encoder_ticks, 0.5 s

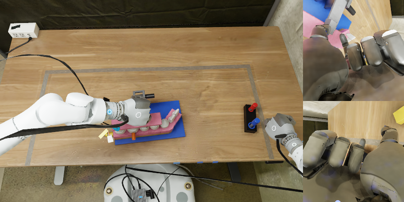R joints -94 -36 46 -121 -113 50 0, 399 -542 95, 37 -70 -61, -90 -43 -5, 43, tips -67 -138 228, -63 -192 230, -31 -146 129, -10 -149 126, 9 -156 117. L joints -7 64 68 -126 62 -41 -9, 446 31 205, 59 1 -80, 5 -100 3, 24, tips -50 148 217, -49 181 219, -20 149 122, 1 151 118, 20 157 110. Camera 107 0 1036, 42 -2 -91, -6 -100 0
979,1633,2567,675,767,2622,2044,43,-67,-138,228,-63,-192,230,-31,-146,129,-10,-149,126,9,-156,117,1970,2775,2826,616,2758,1585,1941,24,-50,148,217,-49,181,219,-20,149,122,1,151,118,20,157,110

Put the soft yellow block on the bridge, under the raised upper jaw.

886,1708,2490,707,530,2427,1920,46,-67,-138,228,-63,-191,230,-31,-146,129,-10,-149,126,9,-156,117,1970,2775,2826,616,2758,1585,1941,27,-50,148,217,-49,180,218,-20,149,122,1,151,118,20,157,110
